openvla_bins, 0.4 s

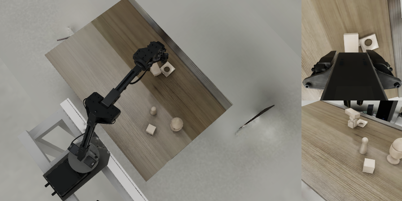R 15 -133 1365, 1 21 98, 93 -37 7, 50. Camera 1396, 0 -24 -97

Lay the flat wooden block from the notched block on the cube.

127 130 134 125 126 129 251
